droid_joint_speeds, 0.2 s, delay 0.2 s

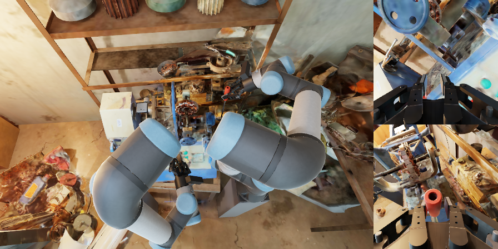R joints -213 -105 127 -90 -50 -107, 389 -214 223, 11 69 -71, 92 -34 -19, 30. L joints -310 -65 138 -79 -51 -126, 147 37 64, 98 19 -8, 6 -64 -76, 25. Camera -200 -5 1027, 48 -1 -88, -6 -100 -1

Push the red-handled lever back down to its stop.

[0.03, 0.07, 0.02, -0.17, 0.07, 0.37, 0.65, -0.01, 0.09, 0.05, -0.22, -0.11, 0.16, 1.00]
